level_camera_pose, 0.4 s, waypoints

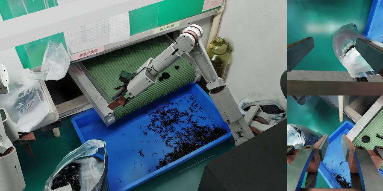R -91 712 605, -62 78 6, 25 12 96, 28. L -347 721 398, 1 100 1, 86 -2 51, 78. Camera 1014, 0 75 66, 100 0 0
R477678401438578506525512596028 L413680349501600501586498551078

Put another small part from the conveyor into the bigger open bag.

R500688434462591513556512582030
